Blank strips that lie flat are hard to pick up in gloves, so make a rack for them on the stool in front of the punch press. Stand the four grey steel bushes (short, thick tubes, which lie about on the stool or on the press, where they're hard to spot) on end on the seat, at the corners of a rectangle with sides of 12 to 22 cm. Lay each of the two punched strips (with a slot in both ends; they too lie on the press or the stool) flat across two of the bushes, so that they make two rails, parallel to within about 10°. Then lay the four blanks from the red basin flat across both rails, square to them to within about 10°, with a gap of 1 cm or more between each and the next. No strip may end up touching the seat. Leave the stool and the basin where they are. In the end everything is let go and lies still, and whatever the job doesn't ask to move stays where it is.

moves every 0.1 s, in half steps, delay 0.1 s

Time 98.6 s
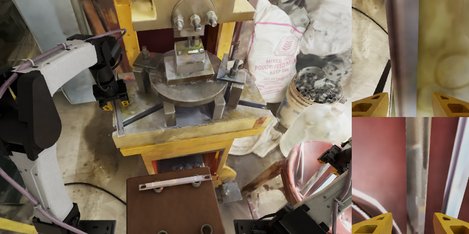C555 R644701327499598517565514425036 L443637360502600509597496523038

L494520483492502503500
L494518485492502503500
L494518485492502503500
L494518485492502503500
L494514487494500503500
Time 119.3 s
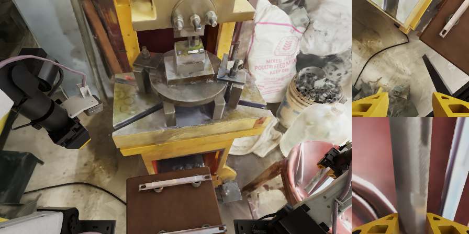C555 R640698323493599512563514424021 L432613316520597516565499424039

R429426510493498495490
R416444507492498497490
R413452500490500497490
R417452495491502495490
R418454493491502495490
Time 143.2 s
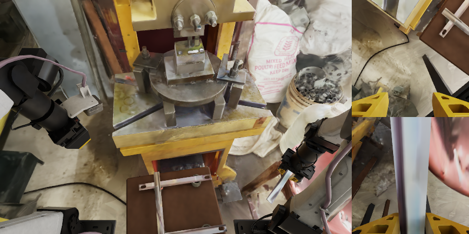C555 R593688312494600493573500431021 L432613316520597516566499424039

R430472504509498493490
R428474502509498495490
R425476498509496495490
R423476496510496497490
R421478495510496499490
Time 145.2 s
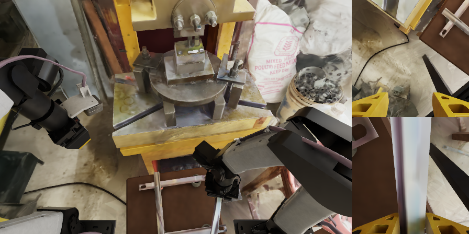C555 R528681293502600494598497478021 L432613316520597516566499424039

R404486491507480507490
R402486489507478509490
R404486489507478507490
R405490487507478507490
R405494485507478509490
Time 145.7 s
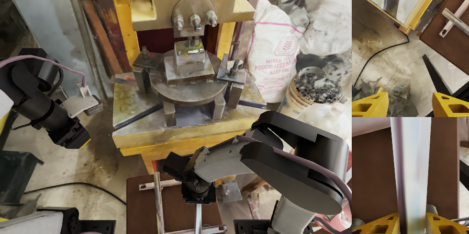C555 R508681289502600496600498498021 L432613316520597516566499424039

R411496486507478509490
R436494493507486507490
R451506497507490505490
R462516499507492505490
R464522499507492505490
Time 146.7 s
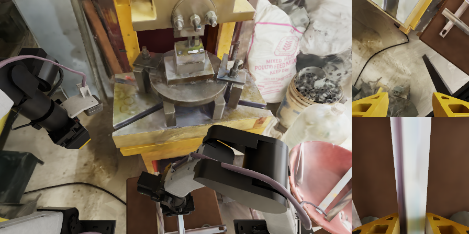C555 R496688284503600498599497514021 L432613316520597516566499424039

R471502508505498509490
R475504507505498509490
R477502509505500509490
R479498509505500509490
R479494509505500509490
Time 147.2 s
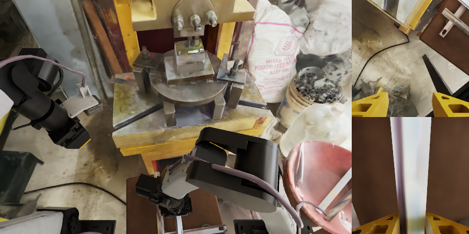C555 R494691284502600498599498514021 L432613316520597516566499424039

R481492509505500507490
R483492506505500507490
R483492506505500507490
R481492507505500507490
R485492506505498505490
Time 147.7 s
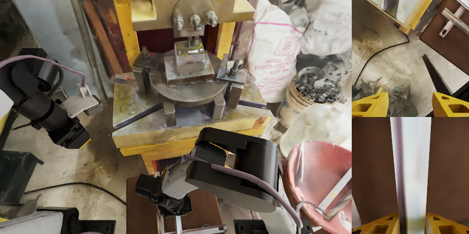C555 R493691284501600499599499514021 L432613316520597516566499424039

R487492506503498506490
R489492506
R490492503
R492492503
R492492503
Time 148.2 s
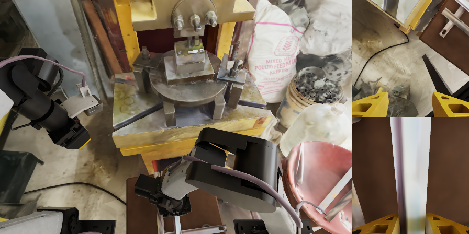C555 R493691284500600500599500514021 L432613316520597516566499424039

R494492503
R494494503
R494494503
R496496503
hold
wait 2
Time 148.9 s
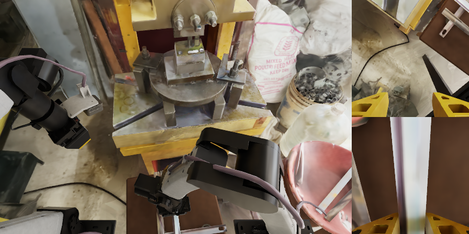C555 R492690285499600500599501515021 L432613316520597516566499424039

hold
R500504500
R500512500
R502510500
R506516499
R510522497
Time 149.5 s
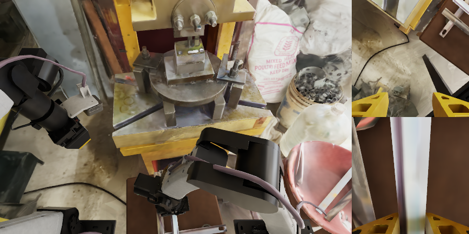C555 R490690285497600501599503515021 L432613316520597516566499424039

R512522496
R516522496499502492490
R519522493497502490490
R519522493497502490490
R519522493497502490490
R519522493497502490490
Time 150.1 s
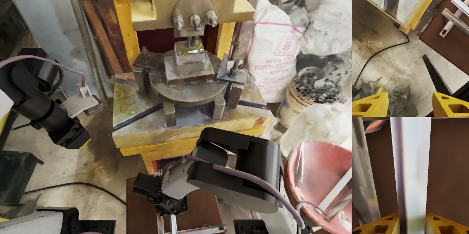C555 R489691285495600502599505515021 L432613316520597516566499424039

R518520496497502492490
R512512496
R508506497
R508506497
R508506497
R506506497
R505506495
R500500500500500500490
hold
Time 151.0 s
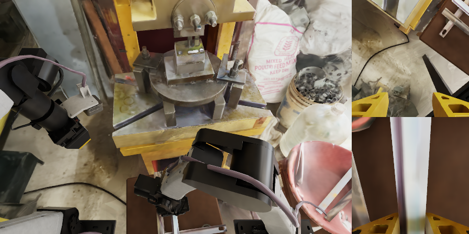C555 R491693285498600501599502515021 L432613316520597516566499424039

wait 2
R500500500500500500520
R500500500500500500520
R500500500500500500516
R496494501
R496494501
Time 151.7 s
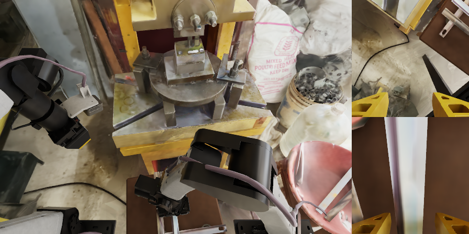C555 R491693285499600501599501515039 L432613316520597516566499424039

R494494501
R484480504503500508500
R475468507504500512500
R477440509504500512500
R481412509504500512500
R503412522501504510500
R523426533501508508500
R539448537501510504500
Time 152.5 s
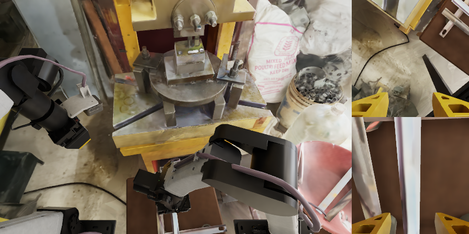C555 R491683287496600502599504513039 L432613316520597516566499424039

R561474530498508500500
R576490524495506497500
R586498523495506497500
R586500521495506497500
R585502519496508499500
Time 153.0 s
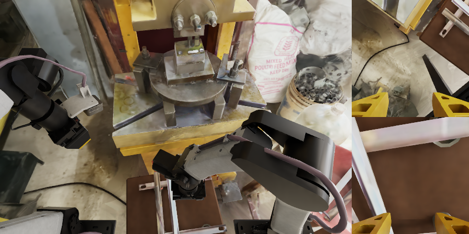C555 R505680294499600500600501501039 L432613316520597516566499424039

R581502517496508499500
R579504515496506501500
R577506516498506502500
R579506513498506502500
R581506513498506500500
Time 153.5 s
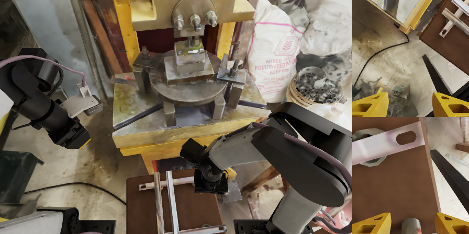C555 R523682297502600496599498489039 L432613316520597516566499424039

R579506515500506500500
R579506515500506500500
R581506517500506500500
R581504517502506500500
R581504519502504500500
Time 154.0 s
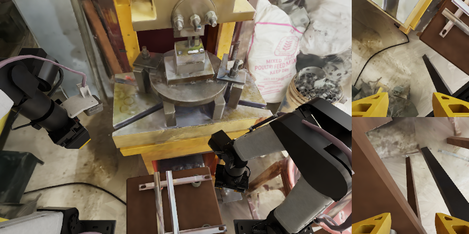C555 R540684300501600492597497475039 L432613316520597516566499424039

R583504519504502497500
R585504519503502495500
R589506514503502494500
R590506512501502492500
R592508508499500492500
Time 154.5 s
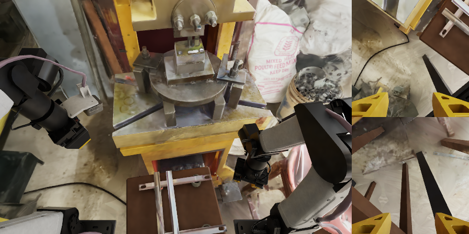C555 R559684306500600493592497462039 L432613316520597516566499424039

R590510506497500492500
R590508512499500492500
R591506518501502492500
R592506520503502492500
R593506516501502492500
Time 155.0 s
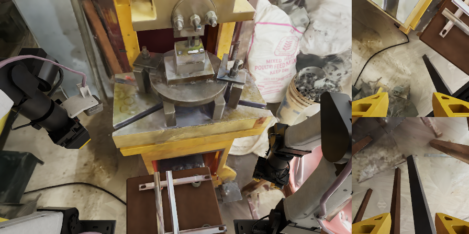C555 R575686306501600491588495454039 L432613316520597516566499424039

R593506514501502492500
R595506513501502492500
R594506511501502494500
R594506511503504494500
R594506511503504494500
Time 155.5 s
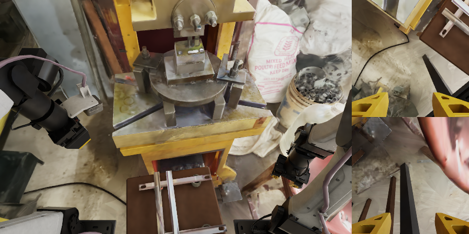C555 R593688308503600492583493445039 L432613316520597516566499424039

R592506512503504494500
R594506511501504494500
R592504510501504494500
R592504508501506494500
R589504504501506494500
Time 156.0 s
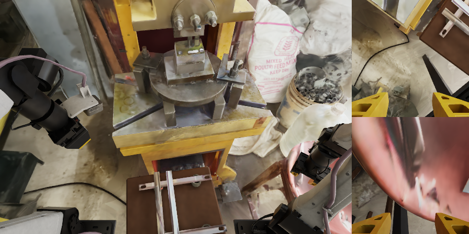C555 R612689310505600495577493437039 L432613316520597516566499424039

R587504502501506496500
R587504500501506496500
R589506500502508498500
R587506500502508498500
R587508498504508497500
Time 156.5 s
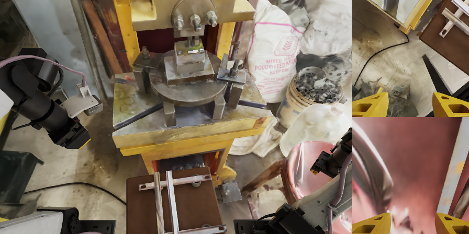C555 R631690311508600498571492430039 L432613316520597516566499424039

R585508499504506497500
R584510497504508497500
R578518495504506497500
R568526495506506499500
R554528495504504501500
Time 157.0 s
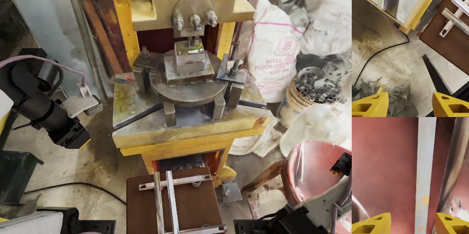C555 R650693310512599500563492423039 L432613316520597516566499424039

R540526495504502501500
R530520500
R518522502
R513524504
R509524505
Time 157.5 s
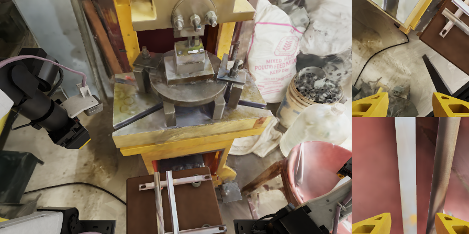C555 R655697309511599500561493421039 L432613316520597516566499424039

R511524505
R513522506
R513520504
R511520505
R509516505
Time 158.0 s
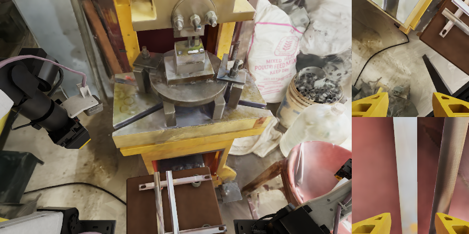C555 R656701309511599500561493421039 L432613316520597516566499424039

R509510505
R509506505
R509504507
R509504507
R509506505
R506504503
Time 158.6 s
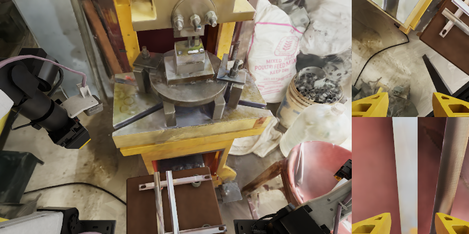C555 R656702309511599500562493422039 L432613316520597516566499424039

R502504502
hold
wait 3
R496504501500502502500
R492510499
R490514497499502504500
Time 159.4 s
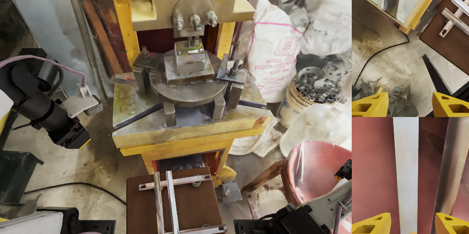C555 R657703309511599501562494422039 L432613316520597516566499424039

R485516496497502506500
R487512496497502505500
R487510496497502505500
R487510496497502505500
R487510494497502505500
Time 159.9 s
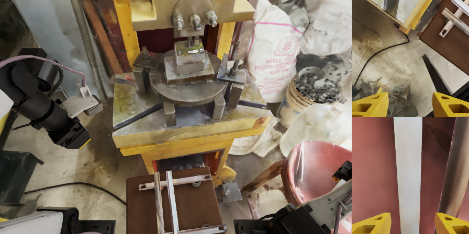C555 R656705309510600501563495422039 L432613316520597516566499424039

R485512494497502506500
R485514492497502506500
R485512494497502505500
R483512494497502506500
R483512492497502506500
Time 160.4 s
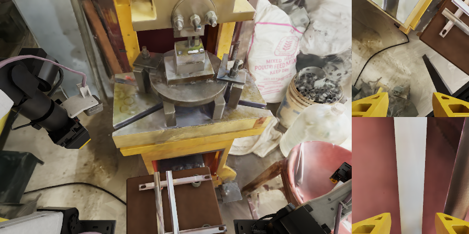C555 R654707308508600500563495422039 L432613316520597516566499424039

R485512492497502506500
R483512492497502506500
R483512494497502506500
R483510494497502505500
R485506496
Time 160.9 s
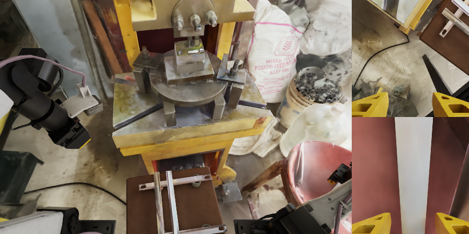C555 R653709308506600499563495422039 L432613316520597516566499424039

R489502495
R489502495
R489502495
R489502495
R491502493
R491502493
R491502495
R493502495
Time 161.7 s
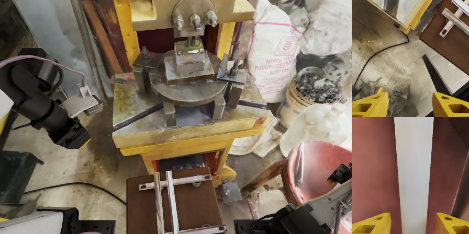C555 R653710307505600499562496422039 L432613316520597516566499424039

R493502495
R493502495
R494502497
R496502499
hold
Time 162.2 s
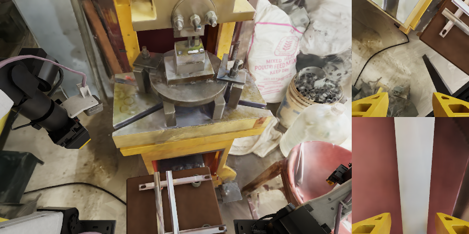C555 R652710307505600498562496422039 L432613316520597516566499424039

hold
R500500500500500502460
R500500500500500502460
R500500502500500500480
R505500503502500500480
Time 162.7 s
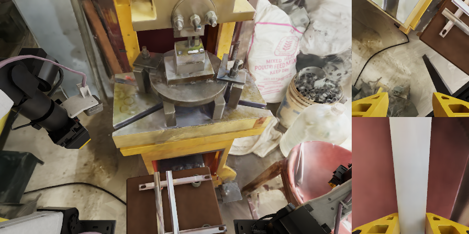C555 R651710306504600497562495422021 L432613316520597516566499424039

R503498504502500500480
R503498504
R505498503
R503498504
R505498503
R504498501
R504498501
R504498501
R504498501
R504498501
R504498501
R504498501
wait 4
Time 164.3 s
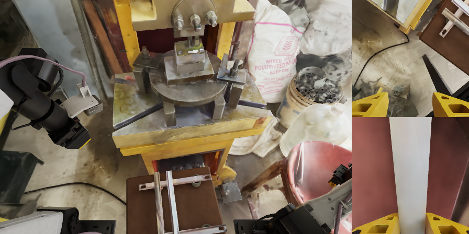C555 R652710307504600498562496422021 L432613316520597516566499424039

R511482507501500496490
R524464513505500489490
R522436513505500489490
R517408510503500492490
R504386516505498491490
R493380521505498489490
R459404524503496492490
R428432522499496496490
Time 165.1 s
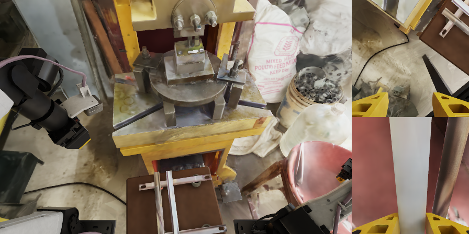C555 R652696308506600499562495422021 L432613316520597516566499424039

R414452518
R413460512496498499490
R416460507
R420460507497498494490
R422464505499498492490
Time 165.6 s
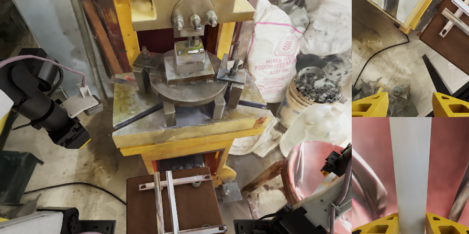C555 R633690311502600496566496425021 L432613316520597516566499424039

R424468504499498490490
R421470501499500490490
R421472499499500492490
R421474497499500492490
R425474496499500490490
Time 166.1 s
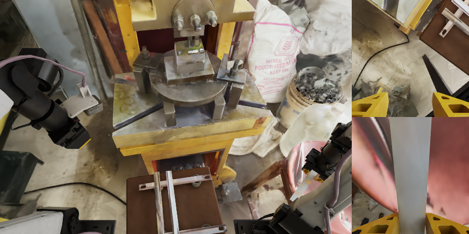C555 R615687312502600494569495428021 L432613316520597516566499424039

R423476496499498490490
R423476494501498492490
R423478494501500492490
R423478494503500492490
R420478493503500492490
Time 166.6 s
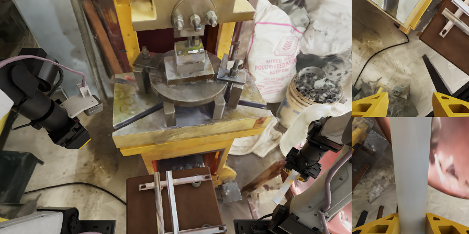C555 R597684312503600492572493431021 L432613316520597516566499424039

R420480491501498494490
R420480489501498494490
R417482487501498496490
R417482481501498496490
R416484479502498498490
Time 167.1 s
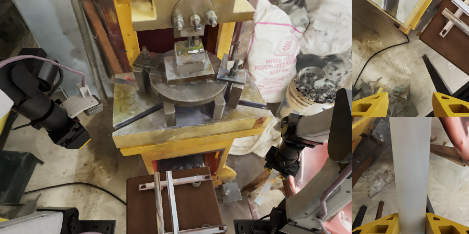C555 R580681312505600493577492437021 L432613316520597516566499424039

R416486477500498498490
R416488475500498500490
R417490471500496500490
R417492467500494502490
R418494465500492502490
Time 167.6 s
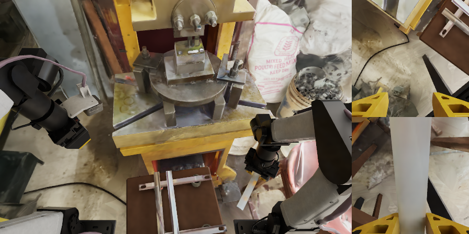C555 R562679309506600492582491444021 L432613316520597516566499424039

R420496461498490500490
R421496456498488500490
R425496456498486500490
R427498455500484502490
R427498455500482502490
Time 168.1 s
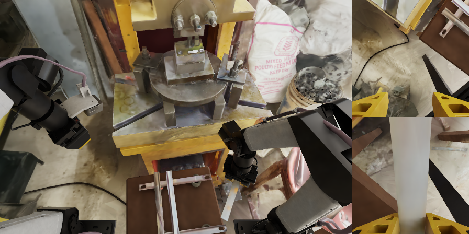C555 R545678303507599492590490457021 L432613316520597516566499424039

R427498455501480504490
R426498460503476506490
R425500466505474505490
R419500471505470509490
R414502477508468511490
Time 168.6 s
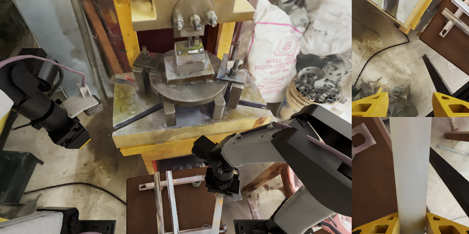C555 R530678294506600492597492477021 L432613316520597516566499424039

R414502477508468513490
R414504477508466513490
R420510477508466513490
R428514478508470513490
R447512481508476511490
